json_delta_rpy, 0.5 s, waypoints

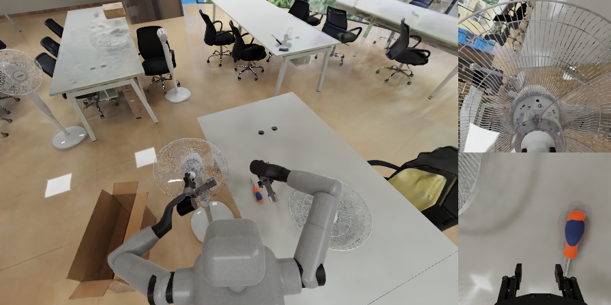R 513 -240 131, 22 -25 -94, -16 94 -29, 48. L 560 200 206, 91 2 -42, -37 -41 -83, 32. Camera -107 5 1189, 65 -3 -76, -9 -100 -3

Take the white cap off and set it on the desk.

{"right": {"position": {"x": 1.9, "y": -1.0, "z": 2.1}, "rotation": {"roll": -0.4, "pitch": -0.3, "yaw": 0.1}, "grip": 0.68}, "left": {"position": {"x": -66.8, "y": -36.6, "z": -5.5}, "rotation": {"roll": -2.0, "pitch": 5.7, "yaw": -9.7}, "grip": 0.31}}
